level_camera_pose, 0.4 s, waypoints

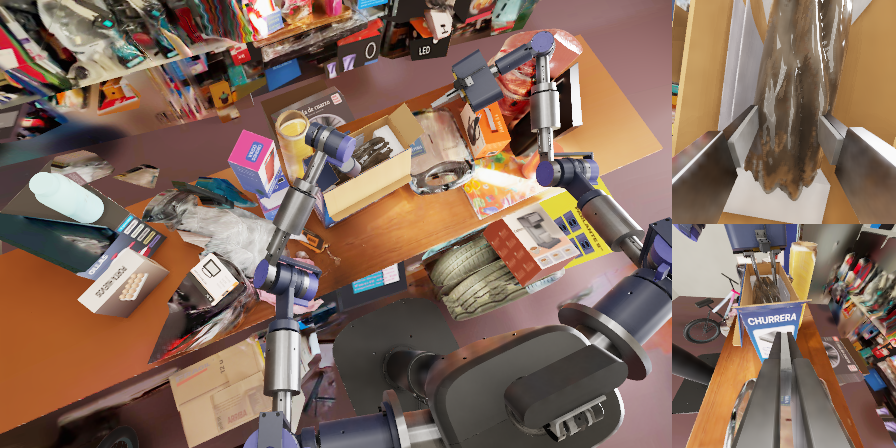R 297 1061 689, -82 49 -29, -34 0 94, 0. L 31 1133 540, 26 94 23, 67 0 -74, 46. Camera 1472, 0 96 29, 100 0 0
R574765422418549471466500594000 L508783385526594523567500426046

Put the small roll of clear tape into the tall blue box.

L508783385526594523567500426060
